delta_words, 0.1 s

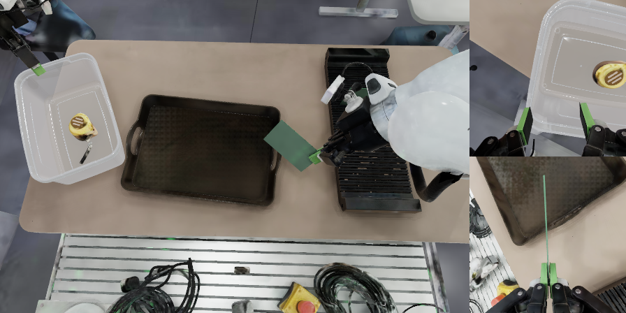R 183 627 247, -52 85 -5, 52 36 78, 2. L -497 604 485, 5 99 -10, 69 -11 -72, 63. Camera 759, 0 93 37, 100 0 0

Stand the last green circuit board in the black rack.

R right 33 up 3 away 6 tipaway 2 ccw 5 tipright 3 close 2 L left 9 away 16 tipnear 1 cw 10 tipright 1 open 1
